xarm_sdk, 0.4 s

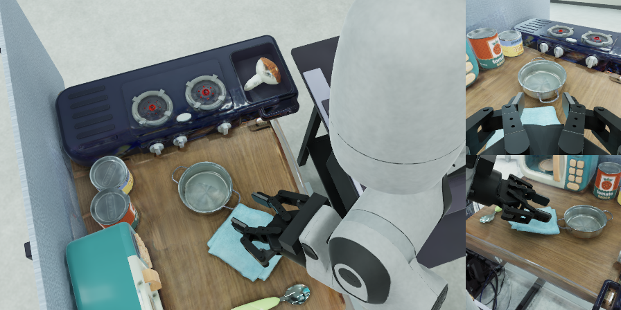R 310 47 68, 50 -72 -49, -83 -56 -2, 50. Camera 411 267 847, -12 -39 -91, -95 30 0
arm.set_servo_cartesian([310.4, 46.9, 68.2, -177.8, -60.8, -57.9])
arm.set_gripper_position(498)

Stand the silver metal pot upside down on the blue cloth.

arm.set_servo_cartesian([307.4, 41.3, 69.7, -180.0, -61.9, -56.4])
